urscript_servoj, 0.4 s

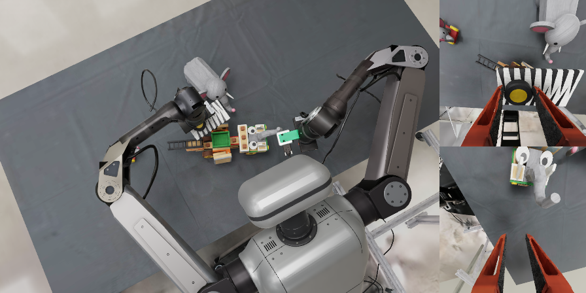R joints 51 133 -23 3 -89 37, 243 -209 230, 9 0 -100, 95 -30 8, 31. L joints -50 164 -80 -4 87 -90, 440 57 251, 5 -5 -100, 10 -99 6, 44. Camera 151 139 1281, 18 -10 -98, -49 -87 0
servoj([0.8872, 2.3266, -0.4065, 0.0452, -1.5498, 0.6514]) # right
rq_move(176) # right
servoj([-0.8686, 2.8572, -1.3881, -0.0777, 1.5111, -1.5693]) # left
rq_move(142) # left

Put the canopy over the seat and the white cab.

rq_move(178) # right
servoj([-0.9025, 2.8947, -1.3478, -0.0913, 1.5186, -1.5104]) # left
rq_move(175) # left
